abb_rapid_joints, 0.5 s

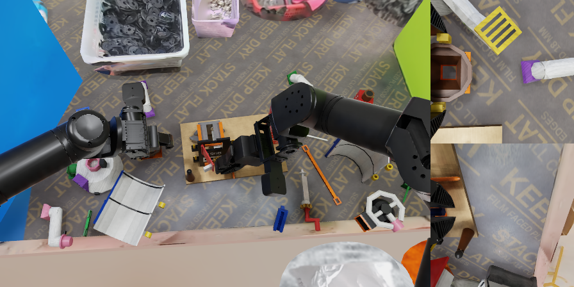R joints -110 -22 138 -77 15 -42 2, 452 -16 60, -6 58 -81, -10 81 58, 11. L joints -88 45 -98 -93 150 28 67, 518 183 47, 26 3 -97, 13 -99 0, 89. Camera 146 3 873, 42 0 -91, 0 -100 0
T_ROB_R: MoveAbsJ [-109.7,-21.8,137.6,-76.9,14.9,-41.9,2.0], vmax, fine, tool0;
T_ROB_R: g_MoveTo 10.9;
T_ROB_L: MoveAbsJ [-88.0,44.8,-98.5,-92.6,149.7,27.9,67.1], vmax, fine, tool0;
T_ROB_L: g_MoveTo 88.8;

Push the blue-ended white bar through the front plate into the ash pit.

T_ROB_R: MoveAbsJ [-109.7,-21.7,137.5,-76.8,15.3,-42.0,1.7], vmax, fine, tool0;
T_ROB_R: g_MoveTo 25.8;
T_ROB_L: g_MoveTo 48.0;
